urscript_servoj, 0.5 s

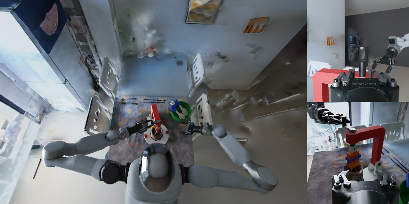R joints 34 -3 -91 115 59 -1 -47, 366 -190 263, 27 84 -46, 95 -31 -1, 73. L joints 147 10 -71 -130 -65 -27 8, 363 23 341, 43 -90 -1, -90 -43 2, 35. Camera -87 26 1425, 50 -1 -87, 3 -100 2
servoj([0.5946, -0.0437, -1.5823, 2.0062, 1.0291, -0.0193, -0.8123]) # right
rq_move(73) # right
servoj([2.5633, 0.1671, -1.2399, -2.2663, -1.1425, -0.4796, 0.1317]) # left
rq_move(168) # left

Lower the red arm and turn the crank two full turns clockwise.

rq_move(71) # right
servoj([2.5570, 0.1647, -1.2453, -2.2662, -1.1359, -0.4817, 0.1309]) # left
rq_move(150) # left
